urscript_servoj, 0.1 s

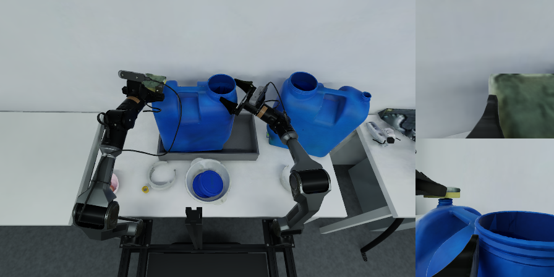R joints 6 99 -76 -63 -59 57, 444 -75 383, 52 84 18, 85 -53 2, 100. L joints -9 80 -88 -12 30 10, 439 211 419, 93 -22 -28, -23 -97 0, 72. Camera -129 21 996, 51 -2 -86, 0 -100 2
servoj([0.1050, 1.7266, -1.3330, -1.0930, -1.0234, 0.9925]) # right
rq_move(0) # right
servoj([-0.1527, 1.3973, -1.5320, -0.2032, 0.5183, 0.1766]) # left
rq_move(72) # left

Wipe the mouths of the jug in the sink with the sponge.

rq_move(51) # right
servoj([-0.1372, 1.3909, -1.6265, -0.1339, 0.6070, 0.1098]) # left
rq_move(99) # left
